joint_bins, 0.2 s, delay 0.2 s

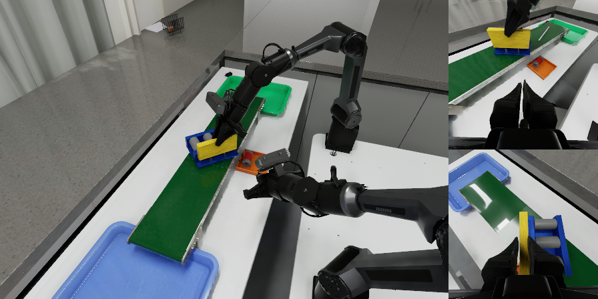R joints 35 102 -76 10 34 -14, 367 0 158, 41 41 -81, 69 -72 -2, 17. L joints -36 62 -17 49 -13 -43, 212 96 138, 57 -60 -56, -73 -69 -1, 0. Camera 152 588 683, 23 -70 -67, -95 -31 0

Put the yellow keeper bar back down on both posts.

128 129 130 129 125 127 0 128 128 128 128 128 128 0
